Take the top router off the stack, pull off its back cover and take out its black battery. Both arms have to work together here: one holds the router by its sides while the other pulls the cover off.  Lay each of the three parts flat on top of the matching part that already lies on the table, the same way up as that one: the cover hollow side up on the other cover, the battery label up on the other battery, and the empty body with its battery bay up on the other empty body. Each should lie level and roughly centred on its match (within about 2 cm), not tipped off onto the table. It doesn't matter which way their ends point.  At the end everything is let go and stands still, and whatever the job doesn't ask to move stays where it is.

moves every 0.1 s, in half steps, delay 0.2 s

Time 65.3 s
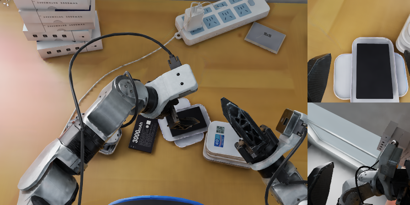C564 R526636316441459569503585552072e558648238 L516671328570568521531497405072e458636282

hold
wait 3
L510516494500500500483
L517528489500500500483
L513528489500500500490
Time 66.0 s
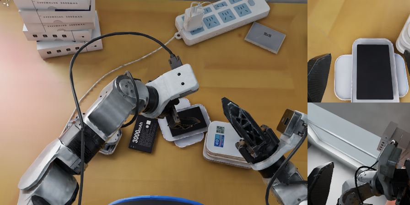C564 R527636316441459570503585552072e558648238 L516671328570568521530498405068e459636281

L504530492
L502530494
L504532494
L502524496
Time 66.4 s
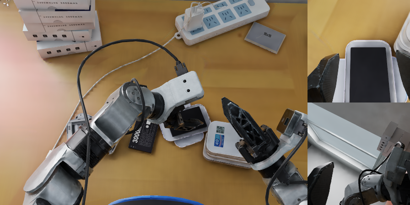C564 R527636316441459569503585552072e558648238 L519675327571568521530499404055e460638281

L498522496
L498522496
L498524496
L498524498
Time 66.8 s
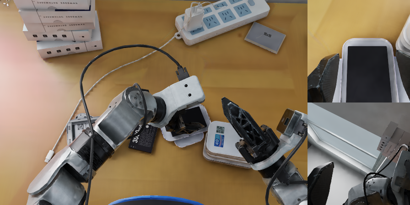C564 R527636316441459569503585552072e558648238 L520678326571568521530499405055e461639280

L498524496
L498518496
L498512494
L498510496
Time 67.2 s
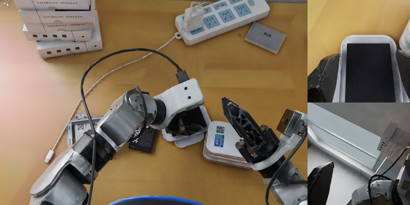C564 R527636316441459569503585552072e558648238 L520680327571568521530499405055e462639279

L498508496
L498508496
L500506496
L500506496
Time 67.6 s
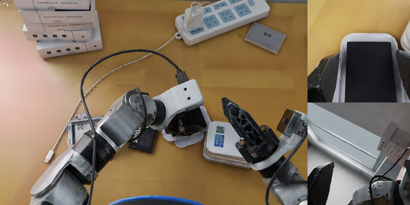C564 R527636316441459569503585552072e558648238 L520681327570568521530499405055e462640279

L500504498
hold
hold
hold
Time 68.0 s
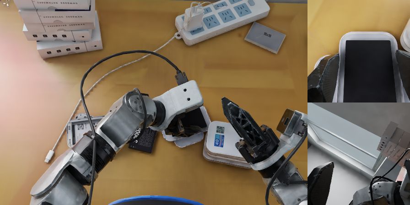C564 R527636316441459569503585552072e558648238 L519681326570568521530499405055e462640279

L498504496
L498506494
L500504494
L498504496
L498504496
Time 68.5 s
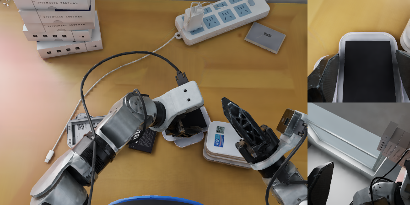C564 R527636316441459569503585552072e558648238 L520682326571567522530499405055e462640279

L496504496
L496504496
L496504498
L498504500
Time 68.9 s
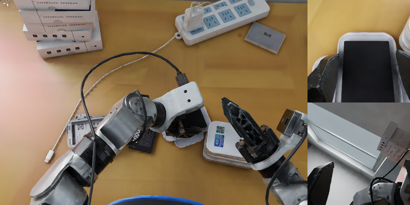C564 R527636316441459569503585552072e558648238 L520682326571567522530499405055e462640279

L498504500
L498504500
L498504500
hold
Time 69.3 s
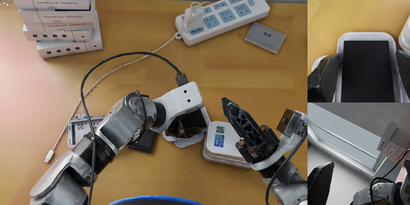C564 R527636316441459569503585552072e558648238 L520682326571567521530499405055e462640279

L498502500500498500480
L498502500500498500480
L500502498500500500487
L500500500500500500487
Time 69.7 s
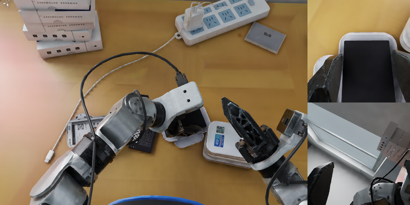C564 R527636316441459569503585552072e558648238 L520682326571568522530499405048e462640279

L500500500500500500487
hold
hold
hold
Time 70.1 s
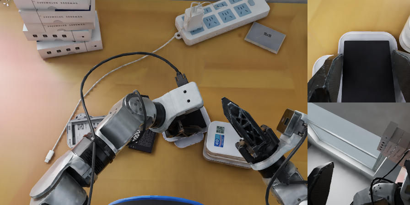C564 R527636316441459569503585552072e558648238 L520682326571567522530499405048e462640279

hold
L498490498498498498490
L498478498
L498466500498498494490
L500458502500498490490
L506460506502498490490
L504458504499496480490
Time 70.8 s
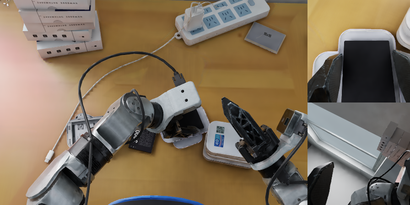C564 R527636316441459569503585552072e558648238 L518680325570569520531496405048e460640278

L502454504497492472490
L502450506496492468490
L502446508496492466490
L498446508494490464490
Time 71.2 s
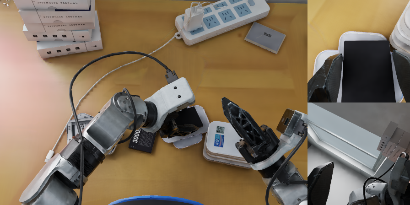C564 R527636316441459569503585552072e558648238 L517677324575563520535489407048e458641277

L498450508498492468490
L498448508498490468490
L496446506496490464490
Re490506500 L498450506498490468490
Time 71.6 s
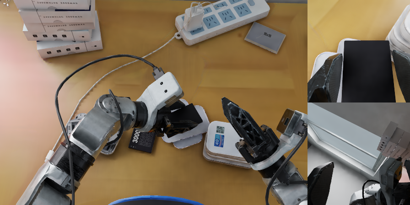C564 R527636316441459569503585552072e558648238 L516672324583552522537477410048e455643275

Re490506500 L496450508498490468490
L494446508496490466490
L494450508499490470490
L494448506498490468490
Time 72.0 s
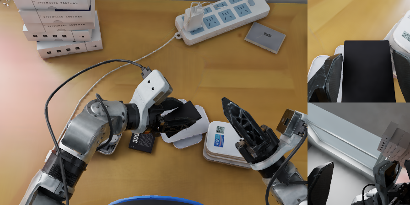C564 R527636316441459570502585552072e557649238 L515667323589539524539466414048e454645272

L494448504496488466490
L494452506496490468490
L494450506496490468490
L492450504494490466490
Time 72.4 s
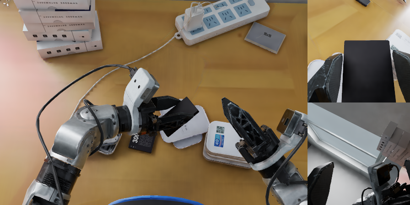C564 R527636316441459570503585552072e557649238 L513662323592526529538455419048e453648268

L494452502497490470490
L492450504496490468490
L490450504496488466490
L492456504497490470490
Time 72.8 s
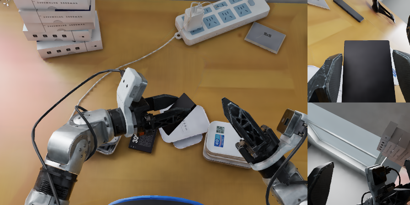C564 R527636316441459570503585552072e557649238 L512657323594512533534444424048e453650265

L490454504497490470490
L488450503494488468490
L490456500497490470490
L490454500497490470490
